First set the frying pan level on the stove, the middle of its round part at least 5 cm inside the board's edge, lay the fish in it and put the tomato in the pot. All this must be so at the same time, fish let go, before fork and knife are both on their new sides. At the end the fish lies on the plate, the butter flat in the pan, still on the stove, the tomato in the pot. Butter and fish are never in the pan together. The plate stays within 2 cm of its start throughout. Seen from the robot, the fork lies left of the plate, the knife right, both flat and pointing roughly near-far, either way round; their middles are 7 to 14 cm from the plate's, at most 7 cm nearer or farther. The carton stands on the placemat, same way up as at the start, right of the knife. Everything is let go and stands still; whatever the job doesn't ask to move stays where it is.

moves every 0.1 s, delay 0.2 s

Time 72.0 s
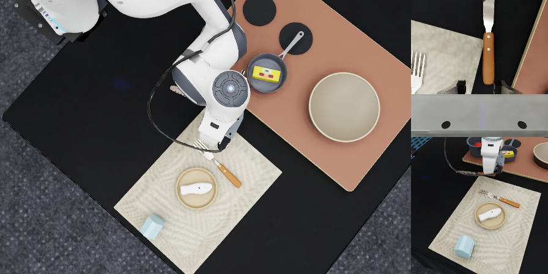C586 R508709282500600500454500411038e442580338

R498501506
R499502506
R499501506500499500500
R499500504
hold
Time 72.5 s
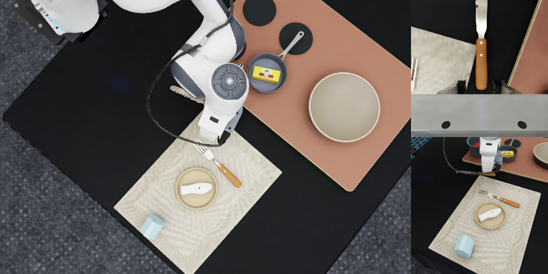C586 R507710286500600500456500410038e441579339

hold
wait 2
R500507498
R500514499
R501523499
R502526500
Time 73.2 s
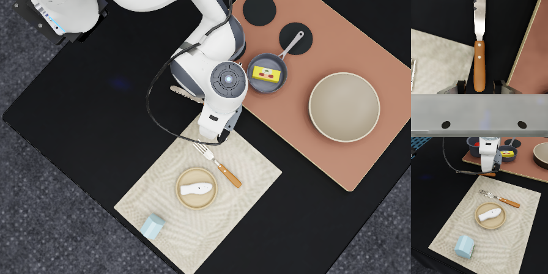C586 R507711286500600500456500410038e442580339

R502516499
R502509499
R502506500
R501506501500500500461
R501505500500500500461
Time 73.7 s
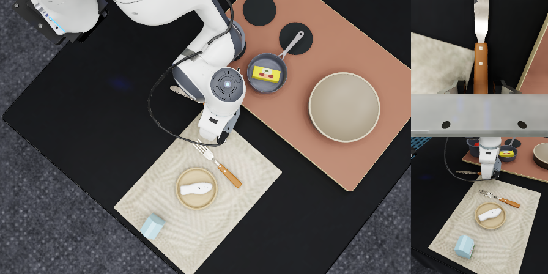C586 R507719286500600500456500410038e446585336

R501500499500500500476
R501500500500500500481
R500500500500500500481
R501500500500500500481
R500493500
R500487500
R499480498
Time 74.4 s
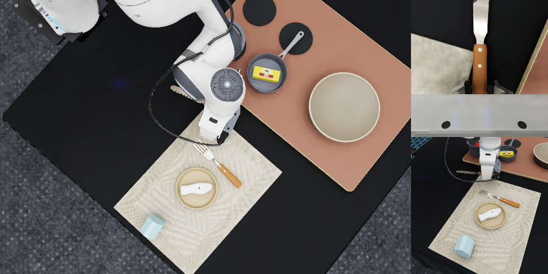C586 R507720286500600499456499410020e446585336

R498478497
R498488498
R498496500
R499502501
hold
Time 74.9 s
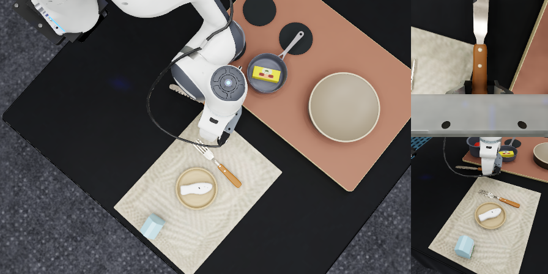C586 R507713285500600500456500410020e443581338

hold
hold
R498496491500502500490
R495493482
R492492471501503500490
R491494468501503500490
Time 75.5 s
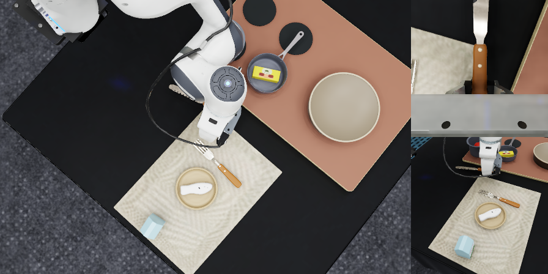C586 R506712283500600499455499411020e443581337

R492497467501503500490
R493500469500503500490
R493500468501504500490
R492499468501504500490
R492499467501503500490
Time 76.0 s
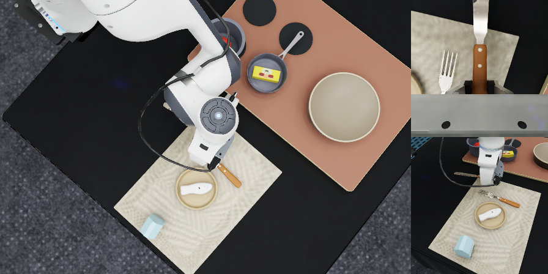C586 R501710267500600499449499414020e441583331

R493499468500503500490
R493500468501503500490
R493499467501503500490
R492499467501504500490
R493500468501504500490
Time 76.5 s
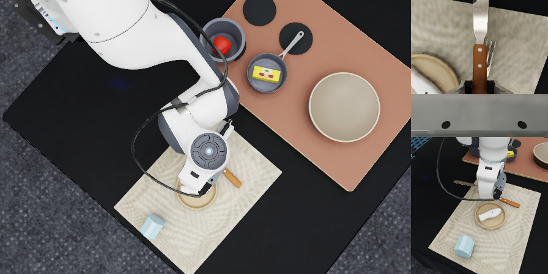C586 R497709250499600499444499417020e441587325

R493500469501503500490
R493500467500503500490
R492499467500503499490
R493499467501503499490
R493500467501504500490
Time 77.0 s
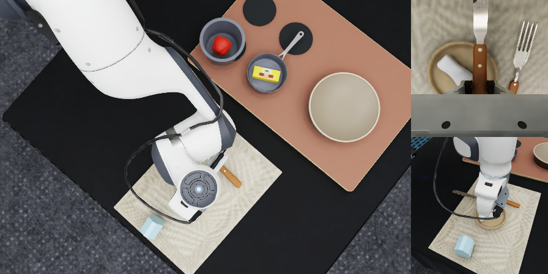C586 R492709233499600499438499421020e440594317

R493500466501504500490
R494501468501503500490
R493502468501503499490
R492504467501504499490
R493507469501503500490
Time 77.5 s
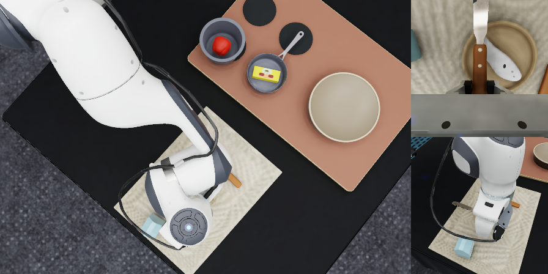C586 R487709216499600499433499425020e439602310

R497505481
R499507486500501500490
R499509488
R497512486500502499490
R497510489
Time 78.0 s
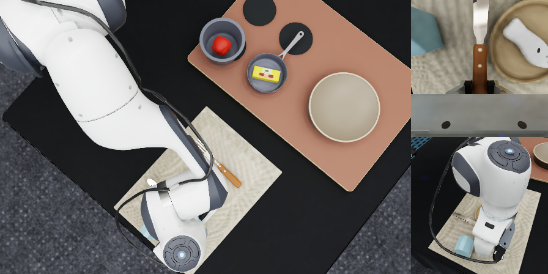C586 R484711204499600499430499428020e437612303

R500507495
R502506499
R501509500
R500509499
R500507498
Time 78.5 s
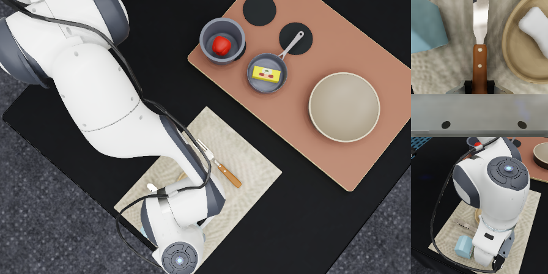C586 R483716201499600499429499429020e437618301

R501507499
R501505499
R501503500501501499514
R501500499501501499512
R501500500501500500509
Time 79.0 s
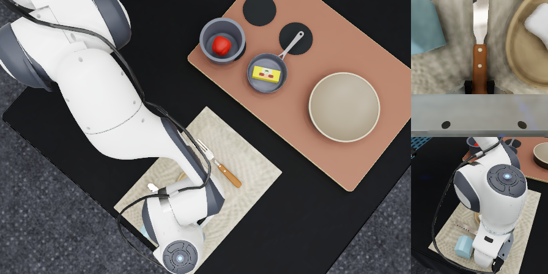C586 R483720201499600499429499429020e437621300

hold
hold
hold
R500491499
R500483500
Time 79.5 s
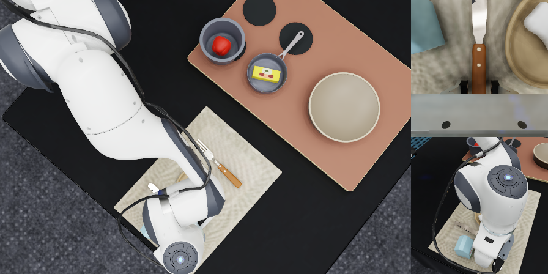C586 R483720201499600500429500429031e437621300

R499468502
R498461504
R495458509
R492460514
R490471518500500500540
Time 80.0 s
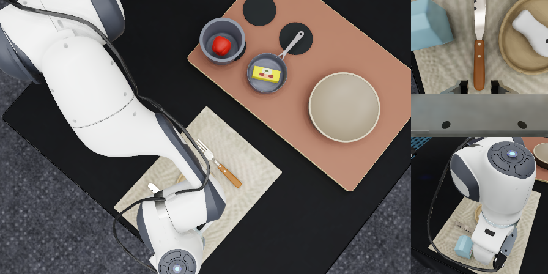C586 R483706201500600500429500430031e436613302

R489479518500500500540
R493492511499500500534
R497499504499500501515
R500502500500500501505
hold
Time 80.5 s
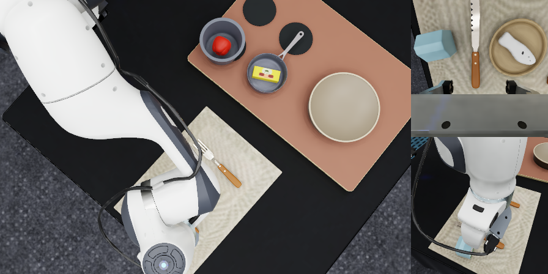C586 R480694207500600500429500430076e434599308

hold
hold
hold
hold
hold
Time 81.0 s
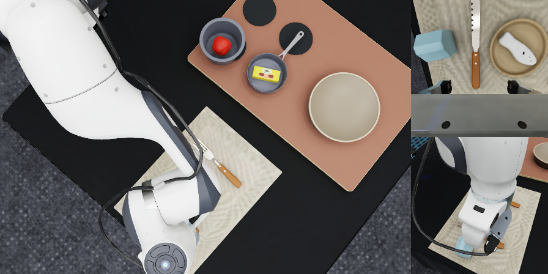C586 R480695207499600500429500430079e434599308

hold
hold
hold
hold
hold
